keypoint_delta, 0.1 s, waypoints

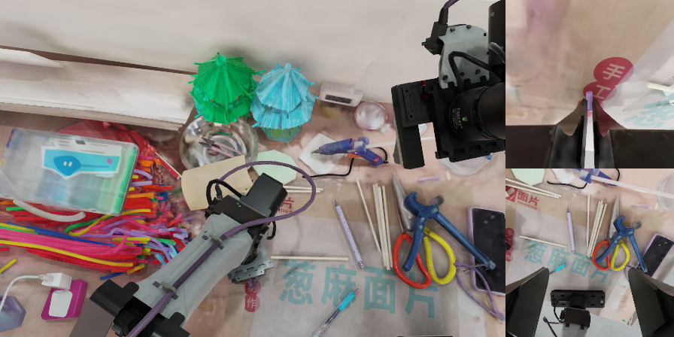R 242 495 251, -11 89 44, 98 2 22, 87. L -6 786 123, 2 100 0, 96 -2 27, 5. Camera 798, 0 91 41, 100 0 0

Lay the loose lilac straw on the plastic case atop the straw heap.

R500500500 L494430513506497520516499524
